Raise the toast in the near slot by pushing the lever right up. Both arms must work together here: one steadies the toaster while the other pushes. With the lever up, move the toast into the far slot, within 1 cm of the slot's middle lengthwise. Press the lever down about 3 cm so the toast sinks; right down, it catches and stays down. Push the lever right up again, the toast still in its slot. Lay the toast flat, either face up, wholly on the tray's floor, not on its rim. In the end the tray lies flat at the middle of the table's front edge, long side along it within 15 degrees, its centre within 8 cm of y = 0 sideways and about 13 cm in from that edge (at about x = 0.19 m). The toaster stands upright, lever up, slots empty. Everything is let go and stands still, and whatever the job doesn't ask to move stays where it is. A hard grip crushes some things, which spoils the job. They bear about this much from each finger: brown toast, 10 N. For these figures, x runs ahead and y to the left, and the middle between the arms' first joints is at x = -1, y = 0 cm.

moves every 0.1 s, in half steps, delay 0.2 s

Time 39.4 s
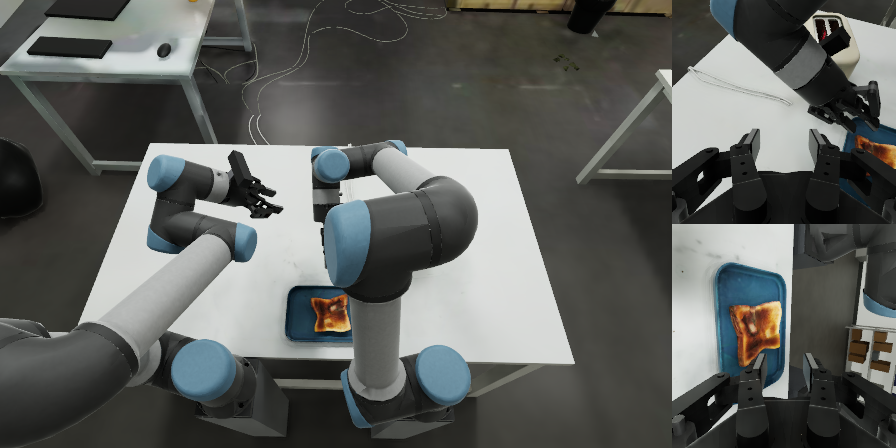C557 R495728359502562421502421438036 L462694387565571528540500408048

hold
hold
hold
hold
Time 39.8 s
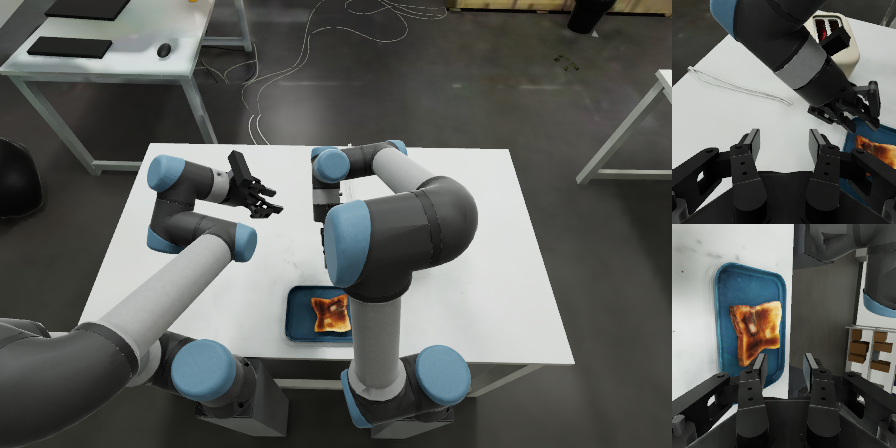C557 R495728359502562421502421438036 L462694387565571528540500408048

hold
hold
hold
hold
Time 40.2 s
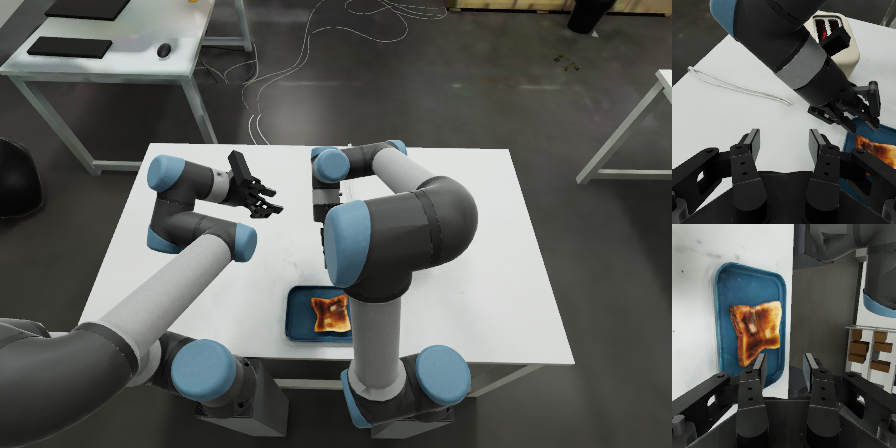C557 R495728359502562421502421438036 L462694387565571528540500408048

done
